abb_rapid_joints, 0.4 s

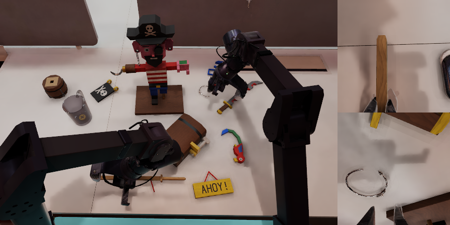R joints 10 137 129 -70 -18 128, 497 -154 60, 10 35 -93, -90 42 6, 17. L joints -58 107 73 -84 -19 -153, 164 140 59, 0 56 -83, 100 -1 -1, 9. Camera -21 -14 690, 54 2 -84, 2 -100 -1
T_ROB_R: MoveAbsJ [10.3,137.2,129.5,-69.8,-18.3,128.1], vmax, fine, tool0;
T_ROB_R: g_MoveTo 17.3;
T_ROB_L: MoveAbsJ [-57.9,107.4,73.2,-84.3,-19.0,-153.0], vmax, fine, tool0;
T_ROB_L: g_MoveTo 9.5;

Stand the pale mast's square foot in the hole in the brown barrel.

T_ROB_R: g_MoveTo 16.8;
T_ROB_L: MoveAbsJ [-53.3,102.8,71.9,-83.1,-20.2,-153.4], vmax, fine, tool0;
T_ROB_L: g_MoveTo 0.0;
